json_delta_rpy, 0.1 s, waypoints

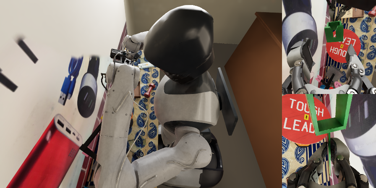R 370 -170 392, 32 79 -53, 91 -10 41, 5. L 334 -76 520, 32 -58 -75, -94 -13 -31, 65. Camera 168 380 1055, 5 -57 -82, -100 -9 0

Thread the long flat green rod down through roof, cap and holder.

{"right": {"position": {"x": -0.2, "y": 0.3, "z": 0.0}, "rotation": {"roll": 0.0, "pitch": -0.3, "yaw": 0.1}, "grip": 0.00}, "left": {"position": {"x": -5.6, "y": -13.0, "z": -2.8}, "rotation": {"roll": 1.3, "pitch": 3.4, "yaw": 3.7}, "grip": 0.55}}
